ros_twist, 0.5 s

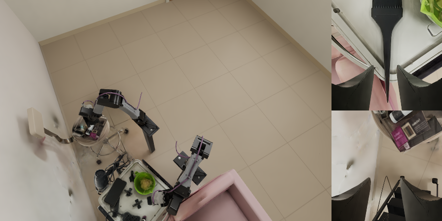R 296 -516 -37, 35 -42 -84, -90 10 -42, 45. L 239 254 62, 48 -31 -82, -54 -84 0, 34. Camera 246 259 1342, -30 -30 -91, -71 70 0

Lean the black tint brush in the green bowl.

right_twist: {linear: {x: 0.010, y: 0.142, z: 0.147}, angular: {x: -0.56, y: 0.16, z: 0.90}}
right_gripper: {position: 0.045}
left_twist: {linear: {x: 0.000, y: 0.000, z: 0.001}, angular: {x: 0.00, y: 0.00, z: 0.00}}
left_gripper: {position: 0.034}
